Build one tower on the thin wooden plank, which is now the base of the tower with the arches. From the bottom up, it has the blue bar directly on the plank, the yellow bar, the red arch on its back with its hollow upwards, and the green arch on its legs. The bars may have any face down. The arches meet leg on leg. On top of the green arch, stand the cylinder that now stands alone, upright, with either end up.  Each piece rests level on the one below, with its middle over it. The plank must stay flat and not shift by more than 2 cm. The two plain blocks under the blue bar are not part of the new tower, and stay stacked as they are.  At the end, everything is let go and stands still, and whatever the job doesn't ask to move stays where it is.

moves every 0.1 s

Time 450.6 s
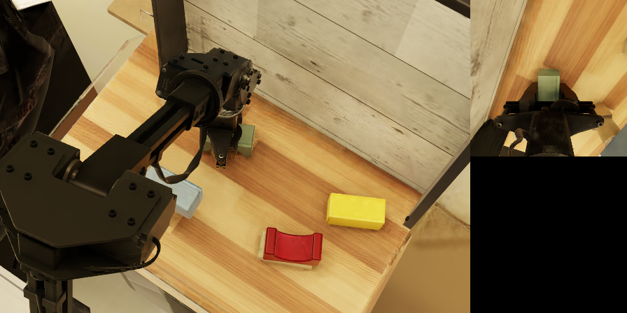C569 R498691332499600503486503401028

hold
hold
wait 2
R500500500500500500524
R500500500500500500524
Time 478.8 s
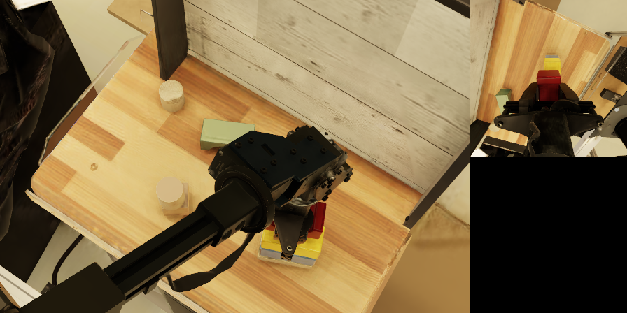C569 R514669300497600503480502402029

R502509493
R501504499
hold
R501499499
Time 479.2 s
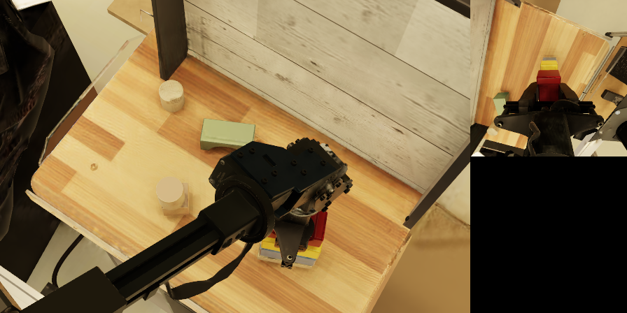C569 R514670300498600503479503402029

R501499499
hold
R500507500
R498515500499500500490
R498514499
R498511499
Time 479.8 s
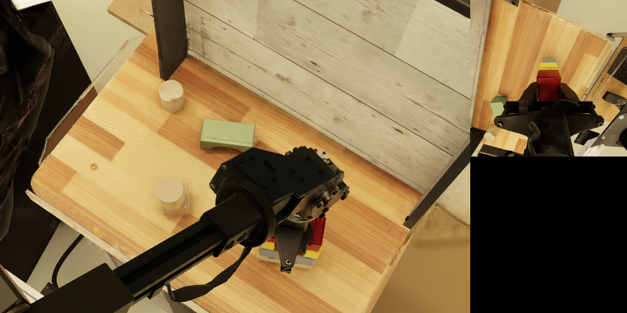C569 R514674299499600504479503402029

R499505500
R500502501
R500502500
hold
R500501500500501500523
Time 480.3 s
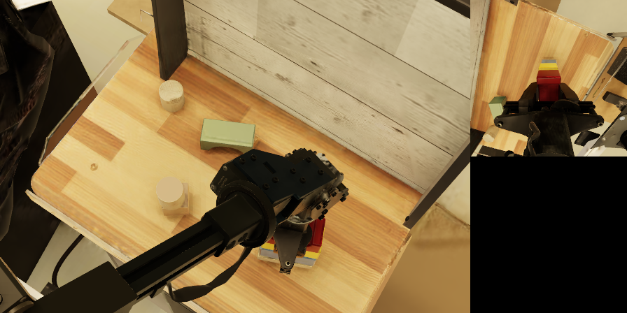C569 R514675299499600504479503402030

R500500500500501500523
R499493500499500500520
R499486500
R499471505
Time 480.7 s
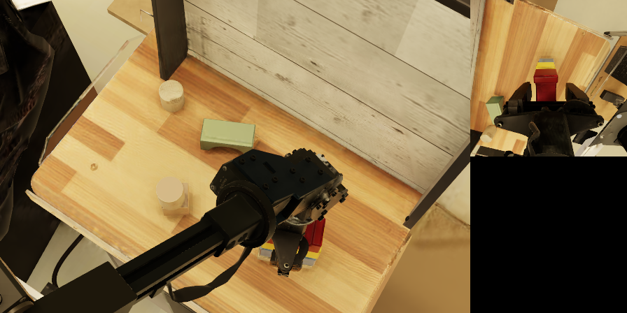C569 R513674298496600501478500402051

R496458509
R492465528503498498500
R485480543503497498500
R476506554501495500500
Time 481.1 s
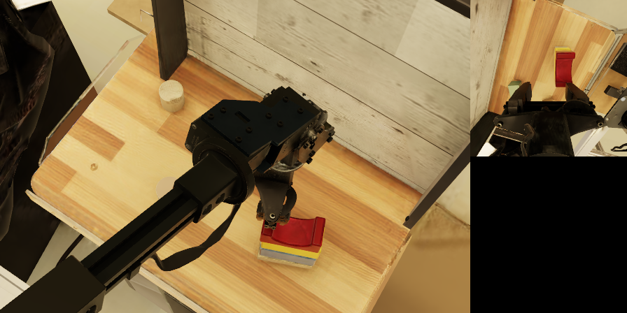C569 R509663309499600504479503402051

R474524559501494500500
R476535553500494501500
R479535546501495501500
R485532533
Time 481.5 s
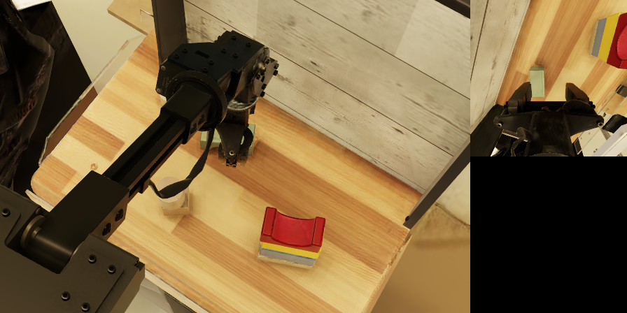C569 R500676327498600503485503401051

R489529524
R494520513
R497513506
R499504504
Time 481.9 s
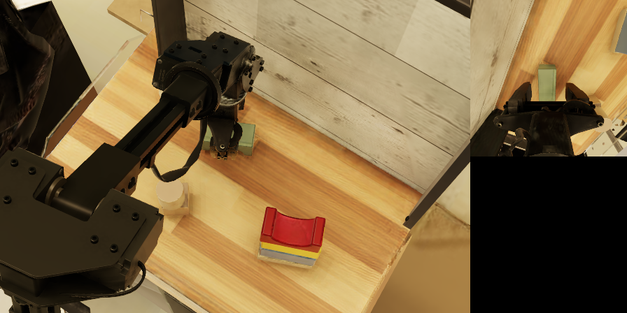C569 R499684331498600503487503401051

R499500503
R499499503
R499498503
R498499503
R499498503
R499499502
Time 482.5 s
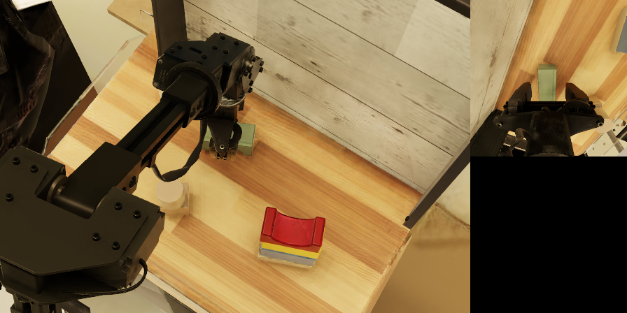C569 R498684332498600503486503401051

R499499502
R499499502
hold
hold
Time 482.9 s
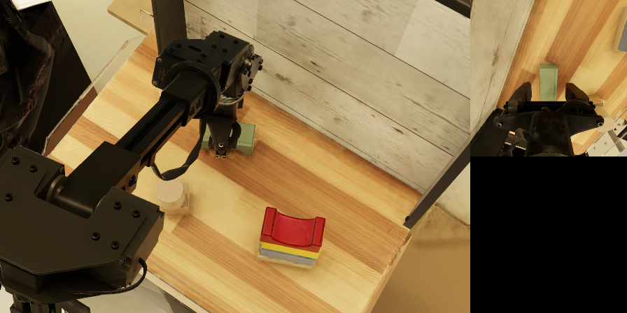C569 R498684332498600504486503401051

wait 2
R499506499499499500500
R498512497
R498517496
R498520495498500501500
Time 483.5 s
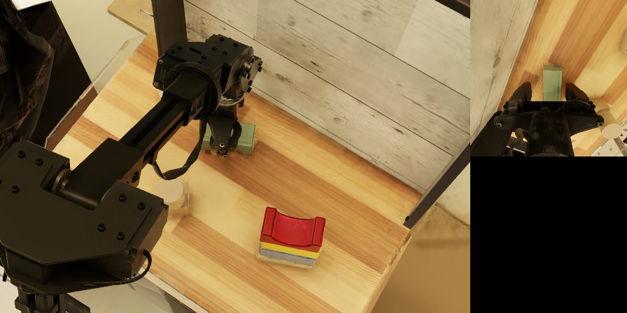C569 R499687333499600505486505401051

R498517495
R498513495
R499506496
R498504497
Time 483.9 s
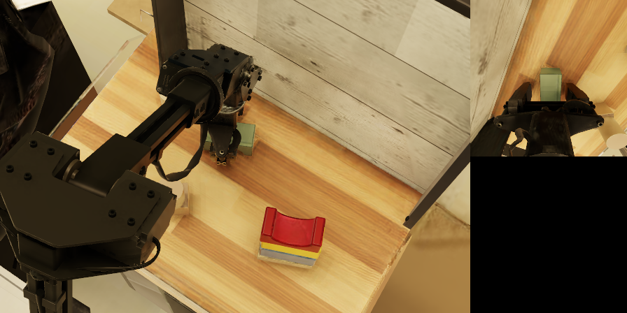C569 R498690333498600504486504401051

R499503497
R499502497
R499502497
R499502497
R499502498
hold
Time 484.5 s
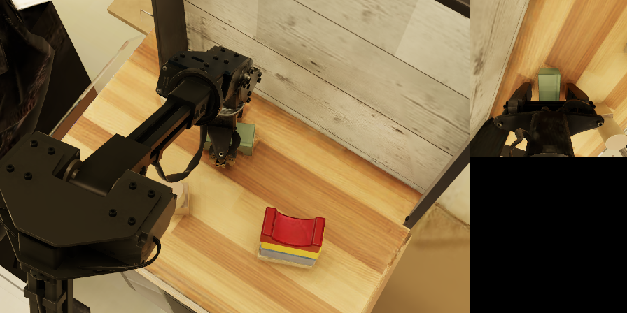C569 R498691332498600503486503401051

hold
hold
hold
R500500500500500500460
R500500500500500500460
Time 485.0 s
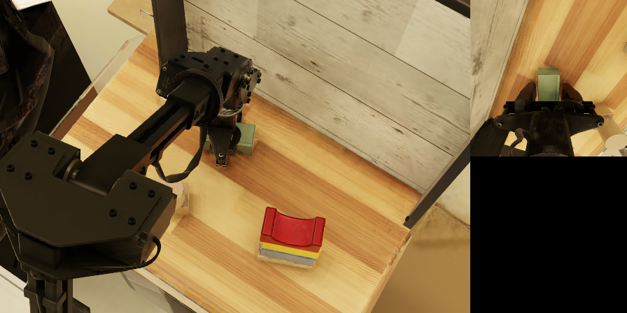C569 R498691332498600503486503401033

R501500500500500500463
R500500500500500500473
R500500500500500500473
R500500500500500500473
R500493500
R500487500
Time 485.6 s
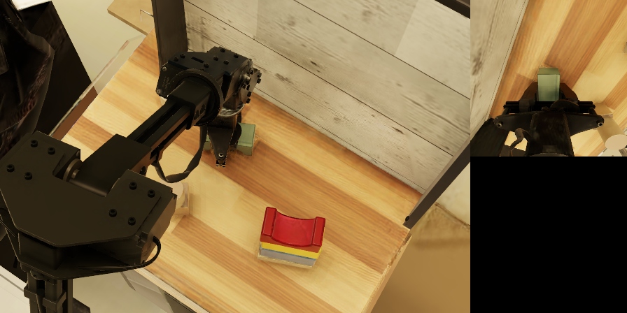C569 R498691332498600503486503401028

R503471494
R506456488
R514444476502502498490
R520442464501503498490
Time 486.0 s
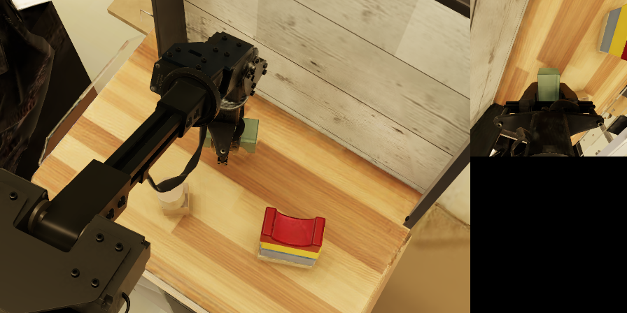C569 R499678328497600503487502401028

R525446454501504499490
R526451451501504499490
R524463451501505499490
R522472454501505498490
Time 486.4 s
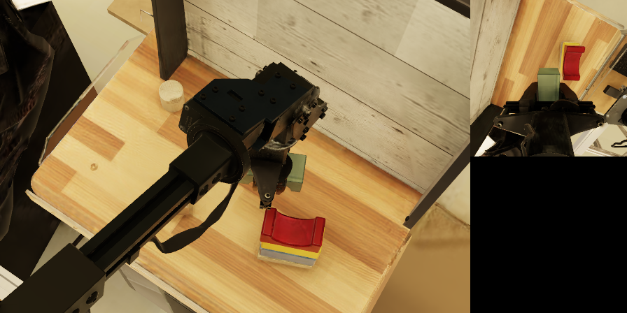C569 R510659309498600504483504402028

R517490463500504499490
R513503471500503499490
R506509483
R504507493
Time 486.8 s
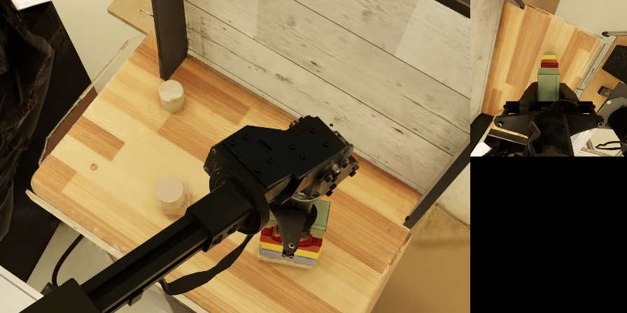C569 R513661300497600503479503402028

R502502498
R502500498
R502499498
R502498498
R502498498
R502498498
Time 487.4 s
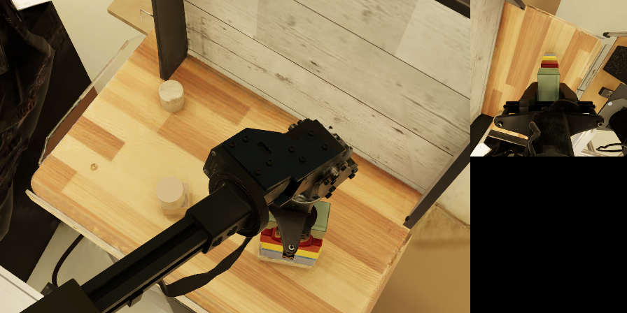C569 R514662300498600504480503402028

R501499498
hold
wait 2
R499507500
R498514501499501499490
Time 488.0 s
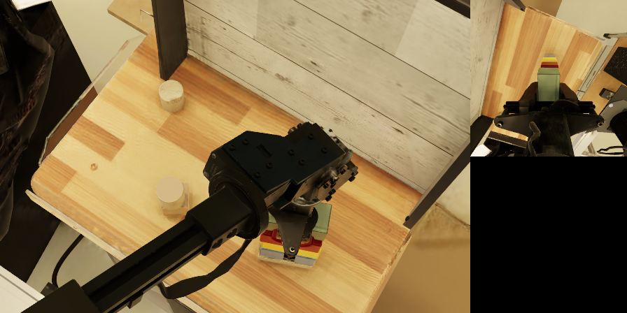C569 R514663299499600504479504402028

R497514500
R497510501
R498506501
R499504500
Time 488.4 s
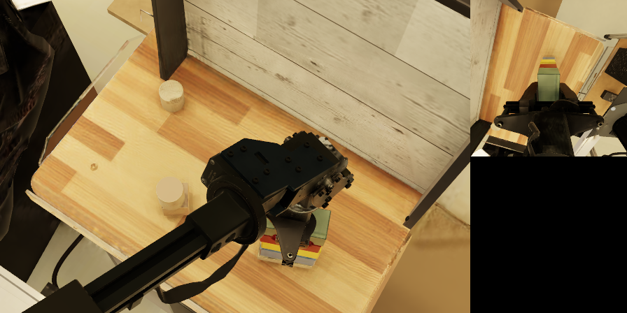C569 R514665299500600504479504402028

R499503501
R499503501
R499503501
R499502501
hold
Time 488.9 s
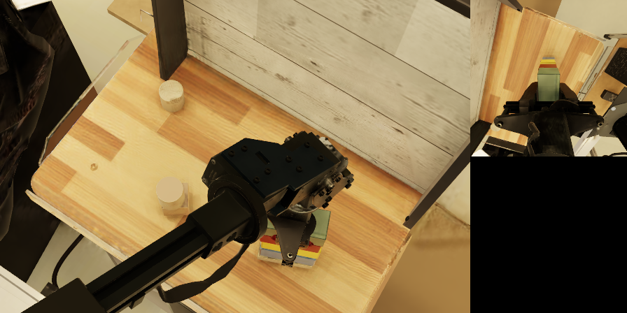C569 R514665299500600504478504402028

R499501501
R499501501499500501524
R499500500499500501524
R500492500500500500520
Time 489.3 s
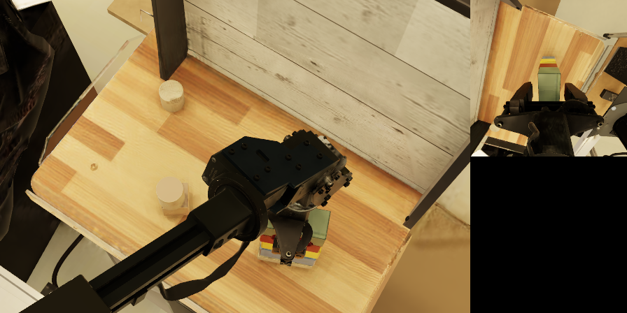C569 R514666299499600503478503402049

R500484500
R496472505501502501500
R494460511503505501500
R483472531509512504500
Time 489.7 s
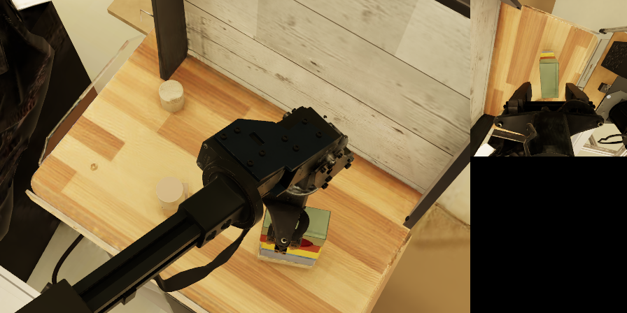C569 R511658302497600504471503404051

R472489547513518508500
R464508556513519511500
R464520559513521512500
R464531557511520514500
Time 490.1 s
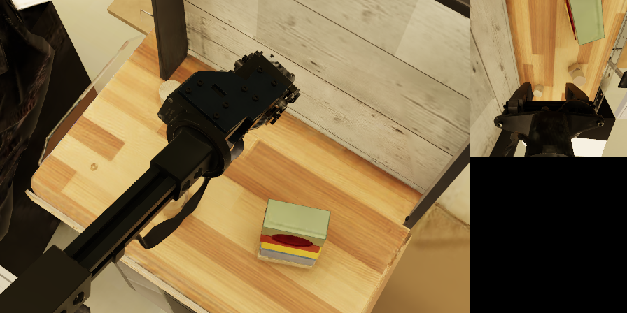C569 R500659320488596523445513418051

R464536554510519515500
R467537547507516514500
R470536540505514514500
R477531531504511511500
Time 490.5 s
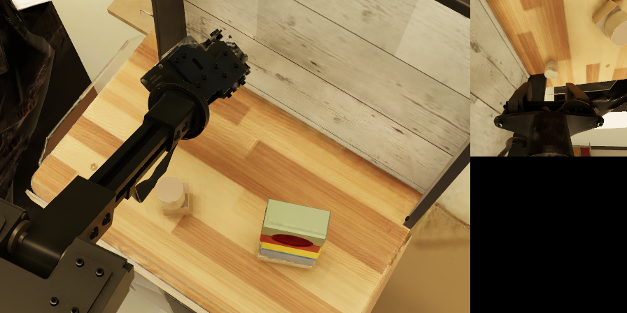C569 R486674341476588541423508437051

R482526525503508509500
R490518514502505505500
R496514506
R500505503
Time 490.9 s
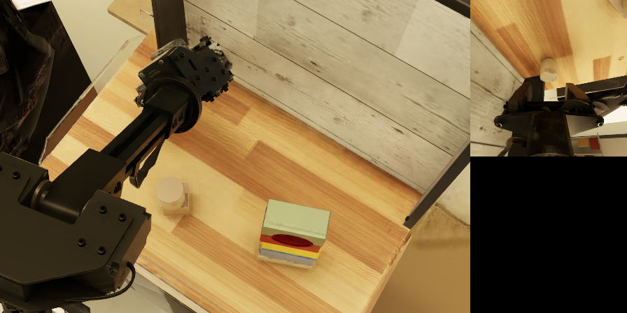C569 R482682345473586543418503442051

hold
hold
R500498502
hold
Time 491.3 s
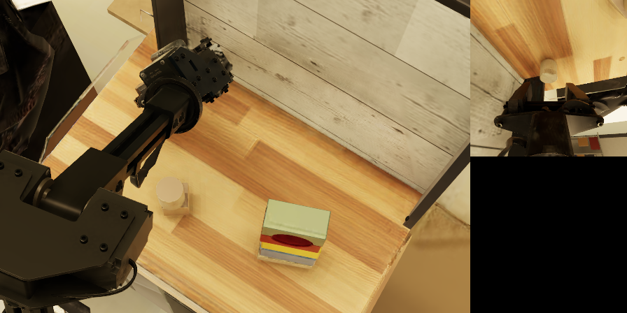C569 R482682345472586543418503442051

hold
hold
R499507499
R499515498499500501500
R498520497
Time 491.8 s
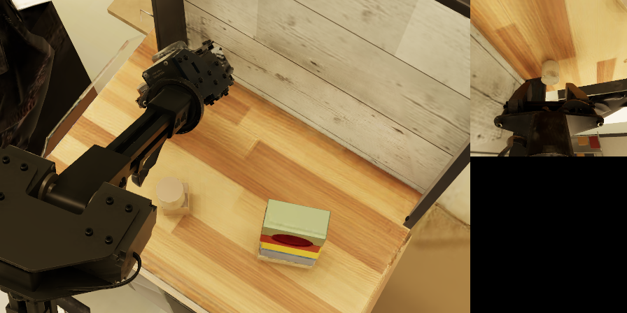C569 R483684346473585545418504442051

R498523497
R498519497
R498514497
R498506498
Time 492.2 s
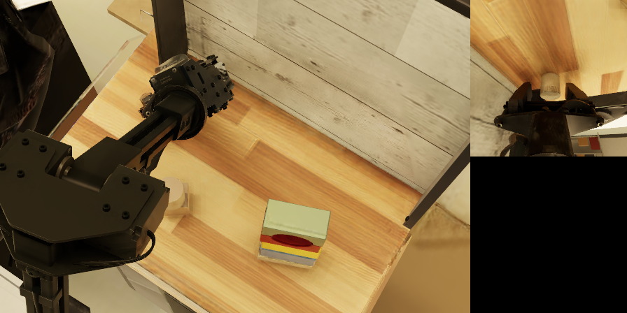C569 R482690346472585545418504442051

R499503498
R499502499
hold
R499502498
R499501499
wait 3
R500500500500501500460
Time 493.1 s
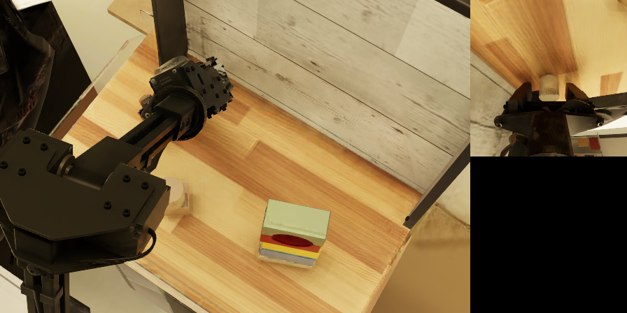C569 R482691346472585544418503442044

R500500500500501500460
R500500499500500500463
R500500500500500500473
R500500500500500501473
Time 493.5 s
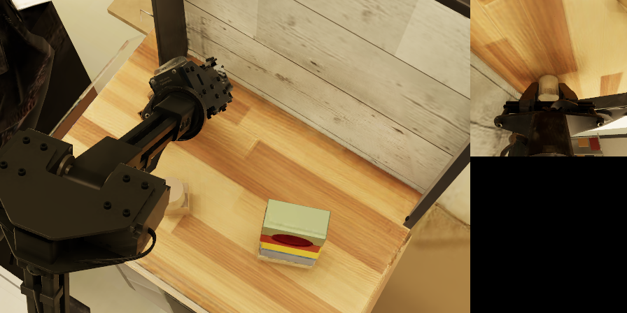C569 R482691346472585544418503442028

R500500500500500501473
R500492500
R501485499
R505467493500498500490
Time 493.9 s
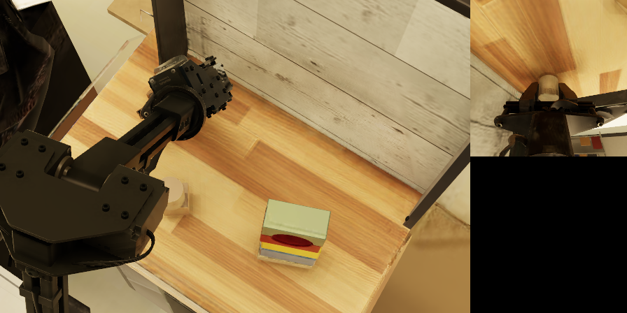C569 R482689345471586543418501443028

R509451487500495499490
R519441476502492498490
R528441465502490499490
R536445456502488498490
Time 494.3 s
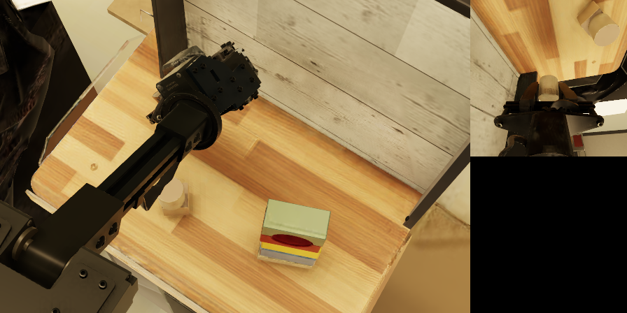C569 R486671336465586538425499433028

R538451451502487498490
R540456448502487499490
R542460446502486498490
R541470446502487499490
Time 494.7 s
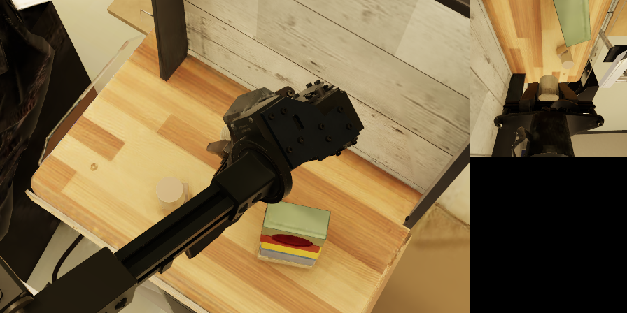C569 R502654314456585529446500416028

R538478449502489499490
R529493459501492499490
R523504468500494500490
R512510482499496501490
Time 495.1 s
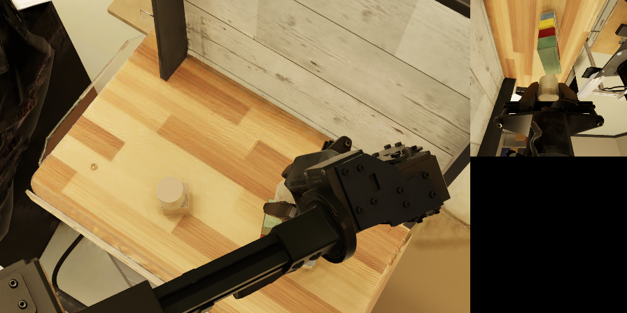C569 R512652300454585525457503410028

R506510492
R502505497
R502502498
R502500498
R502500498
R502500498
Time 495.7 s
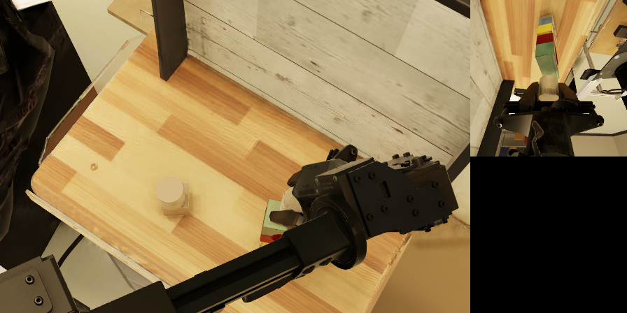C569 R513653299453585525458503409028

R502500498
R502500499
hold
hold
R499507500
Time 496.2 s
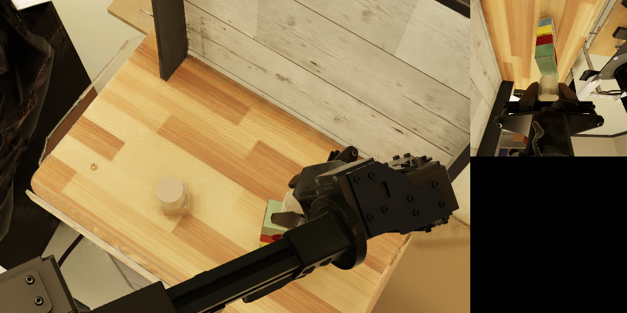C569 R513654299454585525458503409028

R498515501
R497514501
R497511500
R498505501
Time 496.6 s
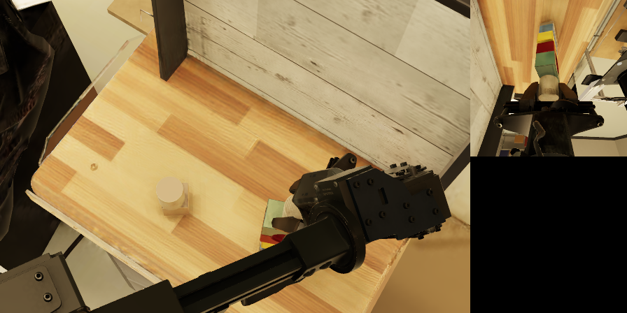C569 R514658299455586525457504410028

R498503500
R498501501
hold
R498501501
R498501500
R499501500499500500525
R500500500499500500525
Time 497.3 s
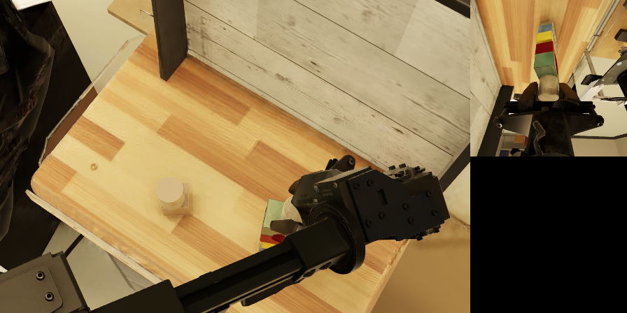C569 R513658299454586525457503410039

R500493500500500500521
R500487500
R500476500
R499467500
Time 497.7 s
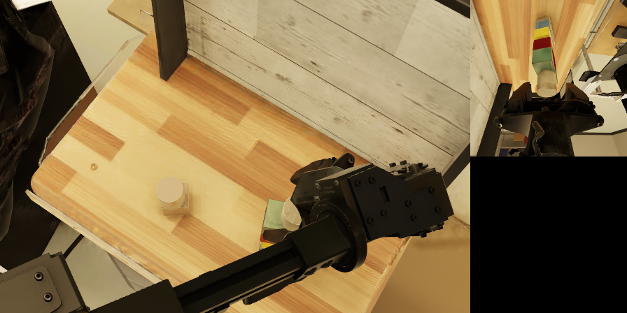C569 R513655299452585523458501409051

R501469501
R500477501
R499487500
R499492500
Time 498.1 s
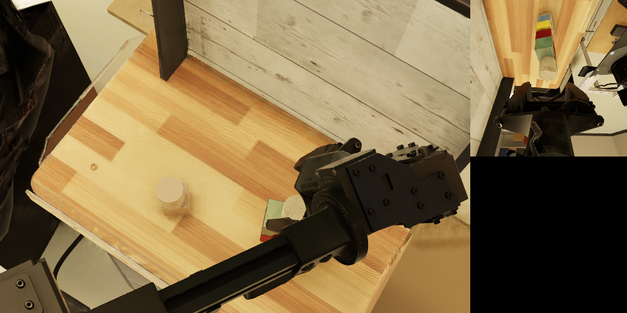C569 R513649299453585524458502409051

R499494500
R499494500
R500496501
R500498500
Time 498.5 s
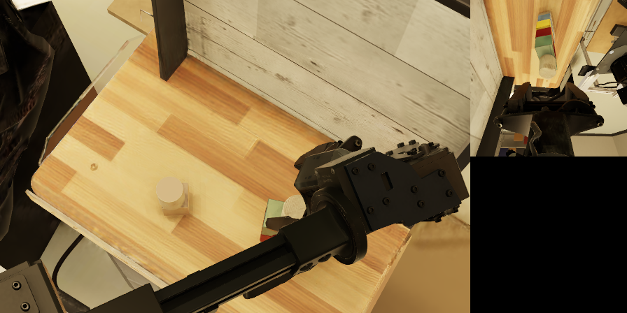C569 R513647299453585524458502409051

hold
hold
hold
hold
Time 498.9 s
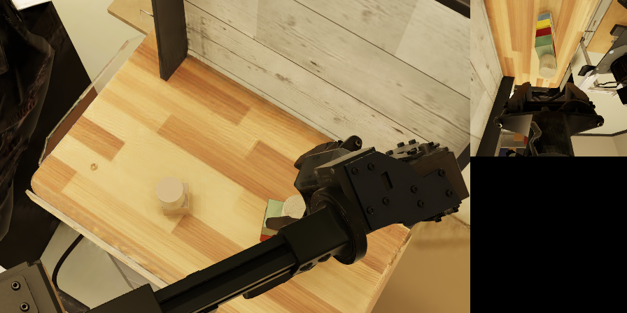C569 R513647299453585524458502409051

hold
hold
hold
hold
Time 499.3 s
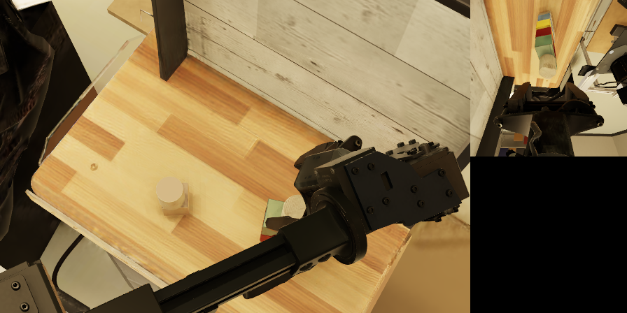C569 R513647299453585524458502409051

hold
hold
hold
hold
